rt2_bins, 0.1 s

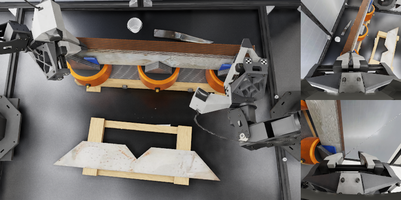R 145 -231 226, 99 -7 -14, 14 0 99, 54. L 169 147 206, 26 -63 -73, -96 -28 -9, 0. Camera -129 -23 805, 26 1 -97, -1 -100 -1

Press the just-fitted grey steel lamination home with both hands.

0 124 128 132 128 134 128 40 128 128 131 128 128 128 255
